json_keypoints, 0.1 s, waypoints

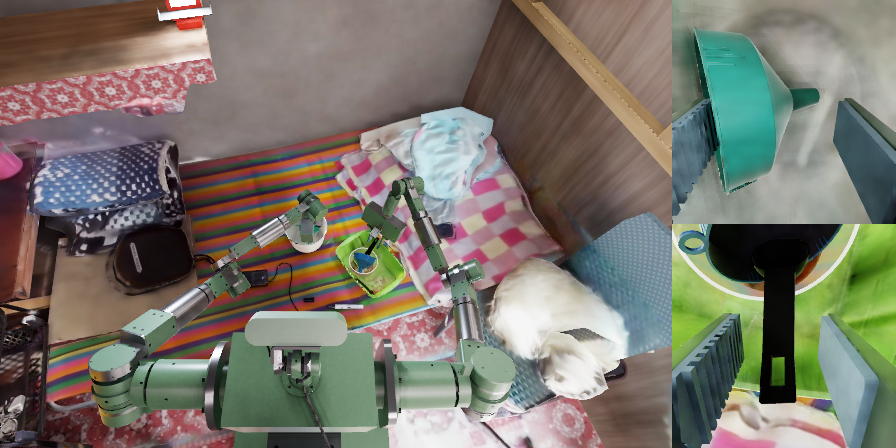R 564 -224 91, -19 17 -97, 66 75 1, 38. L 618 28 68, 11 -1 -99, -99 -1 -11, 58. Camera -117 -45 1359, 51 -2 -86, 0 -100 2
{"right": {"points": [586.6, -244.4, 206.9, 544.9, -245.5, 90.7, 583.0, -201.8, 91.1]}, "left": {"points": [605.4, 29.0, 186.8, 579.2, 28.0, 63.3, 657.2, 28.5, 71.7]}}

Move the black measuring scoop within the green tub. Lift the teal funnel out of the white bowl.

{"right": {"points": [584.7, -244.4, 202.9, 555.4, -231.1, 86.9, 568.6, -216.1, 87.0]}, "left": {"points": [605.9, 28.9, 184.3, 608.0, 28.3, 63.9, 627.9, 28.3, 65.9]}}
